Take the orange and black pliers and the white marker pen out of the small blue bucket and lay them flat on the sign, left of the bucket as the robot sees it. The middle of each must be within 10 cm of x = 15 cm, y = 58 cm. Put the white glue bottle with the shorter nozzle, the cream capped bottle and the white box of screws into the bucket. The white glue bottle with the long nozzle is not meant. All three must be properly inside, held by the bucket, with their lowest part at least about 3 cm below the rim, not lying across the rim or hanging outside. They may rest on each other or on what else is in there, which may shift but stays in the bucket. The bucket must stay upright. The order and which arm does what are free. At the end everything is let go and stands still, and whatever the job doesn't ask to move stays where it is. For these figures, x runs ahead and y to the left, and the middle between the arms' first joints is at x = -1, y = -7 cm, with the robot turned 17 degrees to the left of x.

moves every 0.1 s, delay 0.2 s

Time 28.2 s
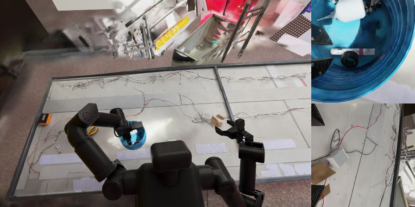C562 R614769353466561571591502542103e610738229 L447798323506598483532482407026e410662309

L500508499
L500507500
L500506500
L501506500
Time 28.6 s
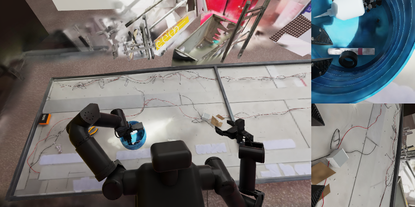C562 R614769353466561571591502542103e610738229 L448801322506598482532481407026e410664311

L501506500
L500506500
L500505500
L500505501
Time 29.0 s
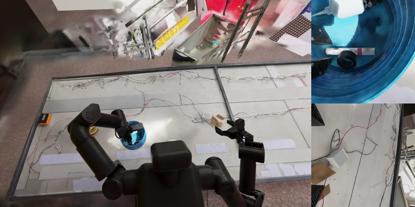C562 R614769353466561571591502542103e610738229 L448803322506598482532481407026e410665311

L500505501
L500506500
L500506500
L500506500
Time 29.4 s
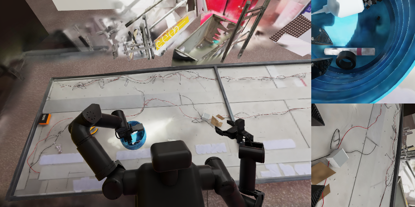C562 R614769353466561571591502542103e610738229 L448804322506598482532481407026e411667312

L500505501
L500503501
L500502501
hold
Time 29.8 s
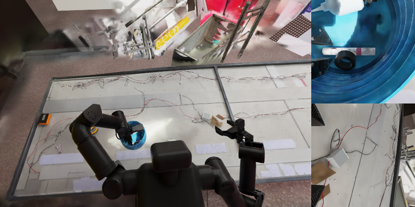C562 R614769353466561571591502542103e610738229 L448806321506598482532481407026e411668313

hold
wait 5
L500500500499500500475
L500500500499500500475
L501500500500500500482
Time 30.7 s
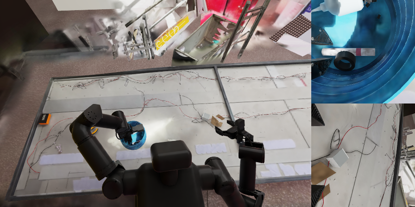C562 R614769353466561571591502542103e610738229 L448807322506598482532481407022e411669313

L500500500500500500487
L500500499500500500487
L500500499500500500487
L499498505
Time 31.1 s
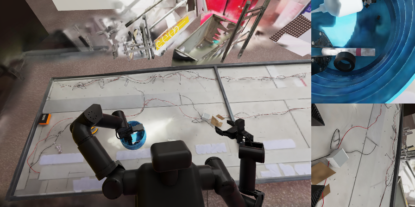C562 R614769353466561571591502542103e610738229 L448807322506598482532481407014e411668313

L498496510
L498495515
L498496512
L499492507
L499487502501500500490
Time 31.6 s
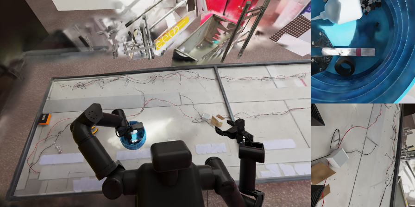C562 R614769353466561571591502542103e610738229 L447806326506598482532481407014e412668313

L499484502
L498484501501499501490
L498484501502499501490
L499484501
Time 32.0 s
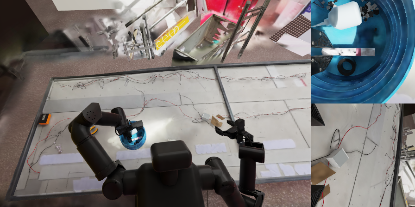C562 R614769353466561571591502542103e610738229 L447801327506598484532483407014e411664312

L499488501
L499488500501500500490
L499486499
L499484500501500501490
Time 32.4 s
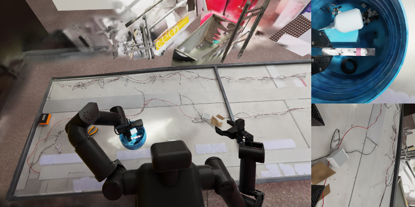C562 R614769353466561571591502542103e610738229 L447796328505599486532485406014e410660309

L498484500502500501490
L499484500
L499484500501499500490
L499484500501499501490
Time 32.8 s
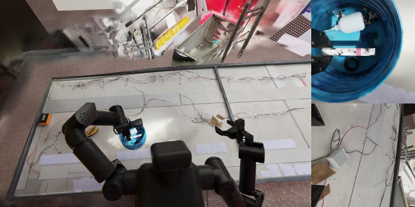C562 R614769353466561571591502542103e610738229 L446790328504599488532487406014e410656307

L499489499
L499489500501500500490
L499487500502500500490
L499484500
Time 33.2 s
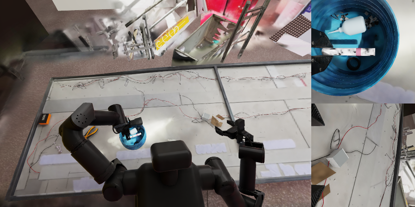C562 R614769353466561571591502542103e610738229 L446785329503599490532489406014e409652304

L499484500501500501490
L499484500501500501490
L499484499502500500490
L500484500
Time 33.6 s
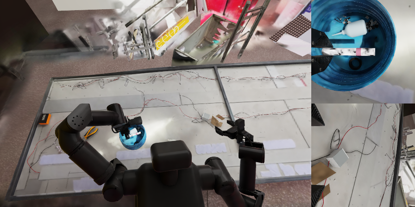C562 R614769353466561571591502542103e610738229 L445780329502600492532491406014e408649301

L500489499
L499489499501500501490
L499487498
L500484500502500500490
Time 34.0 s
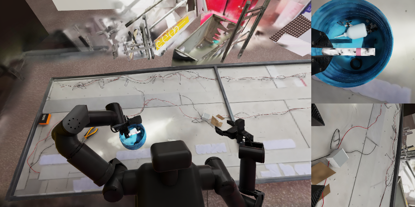C562 R614769353466561571591502542103e610738229 L445775329502600494532494406014e407645297

L500484501
L499484500501499500490
L499484500502499501490
L500484499
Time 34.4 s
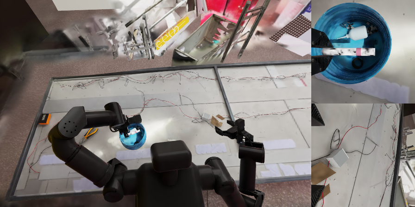C562 R614769353466561571591502542103e610738229 L445769330502600496532496405014e407642294

L500489500
L500490500501500500490
L499487499
L500484499501500500490
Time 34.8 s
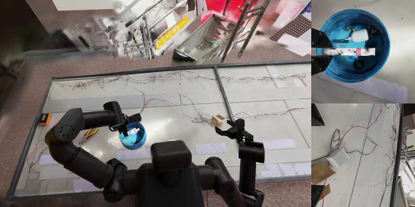C562 R614769353466561571591502542103e610738229 L444764330501600498533498405014e407639290

L499484500502500501490
L500490499
L501495499
L501499498
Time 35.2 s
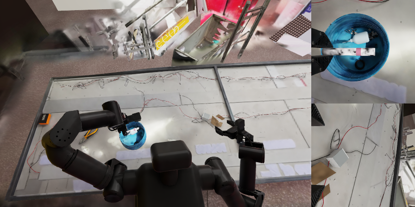C562 R614769353466561571591502542103e610738229 L444759331500600500533500405014e406637287

L500500498
L500500498
L500500498
L500500498
L500500498
L500500498
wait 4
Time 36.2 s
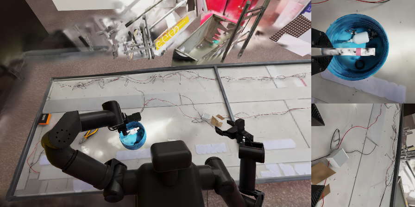C562 R614769353466561571591502542103e610738229 L444758330500600500533500405014e406637287

L497502504500498499490e496503499
L487508515502494496490e490509498
L469518529503487494490e481518496
L446529534503481493490e474526495
L423542529504478494490e469534491
L402554512502477496490e467539487
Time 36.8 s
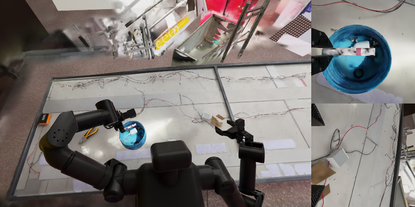C562 R614769353466561571591502542103e610738229 L436762338505600503543501410014e401641285

L388563488499478499490e468542484
L383568463497480503490e472542482
L392566441494484504490e476539480
L409557431493488504490e481534481
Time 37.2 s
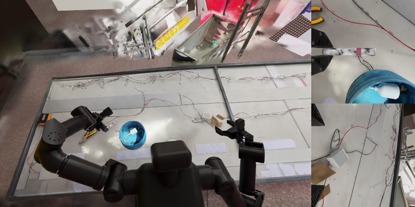C562 R614769353466561571591502542103e610738229 L397783342507599509567502426014e390655281

L432543436493492504490e487526484
L460526455495495503490e493516490
L484510481498498501490e497507495
L495502497
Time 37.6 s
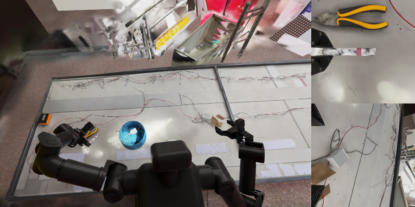C562 R614769353466561571591502542103e610738229 L365803319501600501577500436014e383667274

L498500501
hold
hold
hold
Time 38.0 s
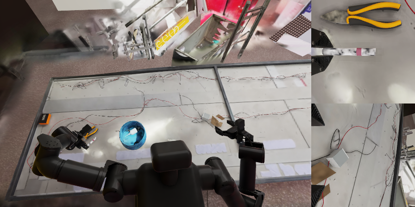C562 R614769353466561571591502542103e610738229 L362804317500600500577500437014e382668273

L499504501
L499507501
L500508499
L500507498
L499507499
L499506500
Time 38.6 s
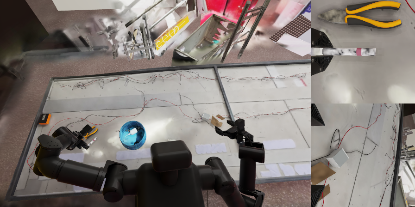C562 R614769353466561571591502542103e610738229 L362806317501600500577500437014e382670274

L499505499
L499505499
L498505500
L499505500
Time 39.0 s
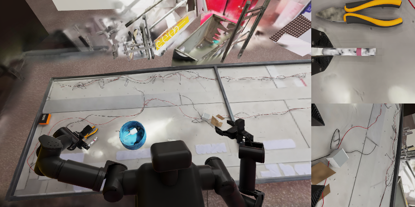C562 R614769353466561571591502542103e610738229 L362808317501600500577500437014e381672274

L499506499
L499506499
L499506499
L499505499
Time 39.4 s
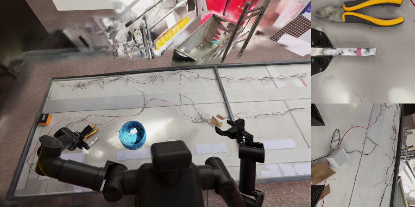C562 R614769353466561571591502542103e610738229 L362810317501600500577500437014e381674274

L499505499
L499505499
L499503500
L499502500
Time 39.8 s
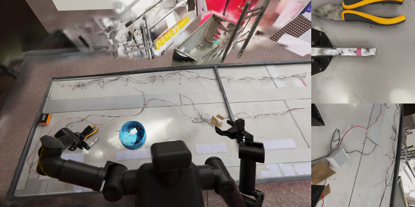C562 R614769353466561571591502542103e610738229 L362812317501600500577500437014e381675274

L499501500
hold
hold
L499500500500500501515
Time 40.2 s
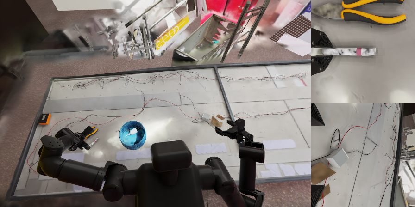C562 R614769353466561571591502542103e610738229 L362813317501600500577500437014e381676274

L499500500500500501515
L500500499500500500513
L500500500500500500506
hold
hold
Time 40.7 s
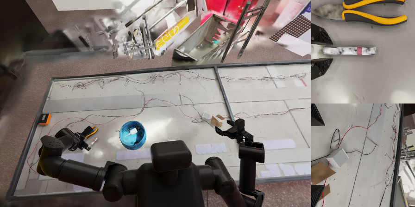C562 R614769353466561571591502542103e610738229 L362813317500600500577500437027e381676274

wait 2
L500494500
L500488500
L500484501
L500483502
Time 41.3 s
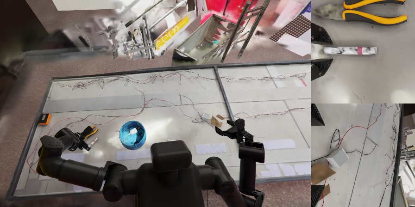C562 R614769353466561571591502542103e610738229 L362811317500600500577500437028e381675274

L500483502
L500487502
L500487502
L501485500
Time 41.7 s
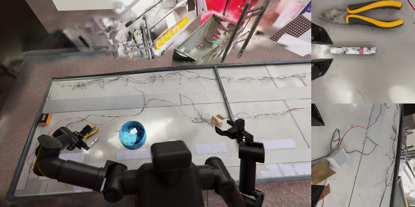C562 R614769353466561571591502542103e610738229 L362806317500600500577500437028e382669273

L500483501
L500483502
L500484502
L501487502
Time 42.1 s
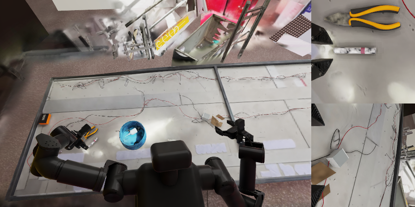C562 R614769353466561571591502542103e610738229 L362800316500600500578500437028e383665273

L500493501
L501498501
hold
hold
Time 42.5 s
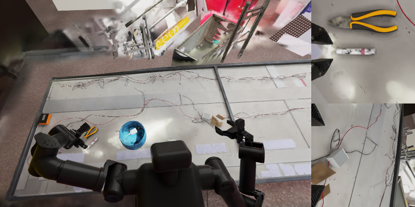C562 R614769353466561571591502542103e610738229 L362796317499600500577500437028e384662272

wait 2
R500504504499497499469
R500508507498493498469
R500512513497488496473
R500516516496486494486
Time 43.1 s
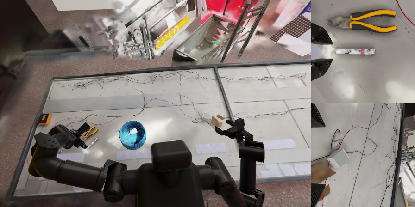C562 R614770354464562569590502544093e612737230 L362796317500600500577500437028e384662272

R500517518495485494500
R499518518495484494500
R500518519495484494500
R500518518495484494500
